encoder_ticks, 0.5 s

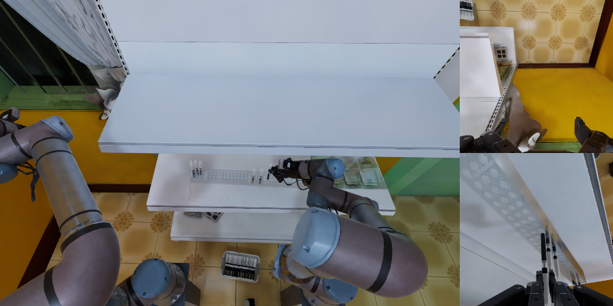R joints 69 -95 142 -147 -44 -74, 456 -131 712, 38 64 -67, -85 53 2, 10. L joints 128 -96 93 -110 -106 36, 387 683 992, 48 1 -88, 1 100 2, 88. Camera -109 29 1656, 57 3 -82, 2 -100 -2
2831,972,3661,377,1551,1204,10,3509,953,3105,800,838,2460,88

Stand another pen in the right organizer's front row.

2831,988,3661,358,1552,1204,0,3509,953,3105,800,838,2460,88
